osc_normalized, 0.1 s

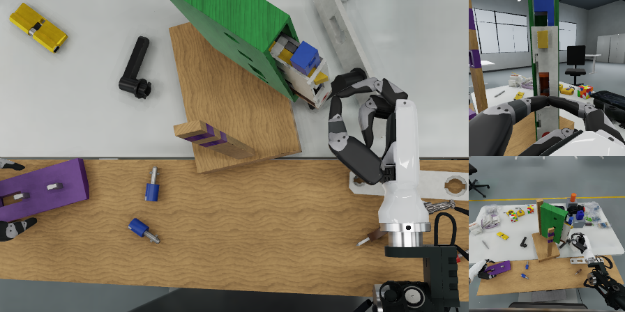R 437 -121 202, 50 85 18, 86 -50 -3, 0, tips -3 126 200, -3 147 204, -13 120 143, -34 125 144, -52 130 146. L 276 345 37, 21 -52 -83, 93 38 0, 77, tips 10 86 207, 12 183 215, 20 119 144, 41 125 145, 59 131 146. Camera 317 -162 859, 6 22 -97, 12 -97 -21

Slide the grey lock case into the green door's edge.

[0.006, 0.006, -0.030, 0.000, 0.000, 0.000, 1.00, 0.000, 0.000, 0.000, 0.000, 0.000, 0.000, 0.000, 0.000, 0.000, 0.000, 0.000, 0.000, 0.000, 0.000, 0.000, 0.000, 0.000, 0.000, 0.000, 0.000, 0.000, -0.57, 0.000, 0.000, 0.000, 0.000, 0.000, 0.000, 0.000, 0.000, 0.000, 0.000, 0.000, 0.000, 0.000, 0.000, 0.000]
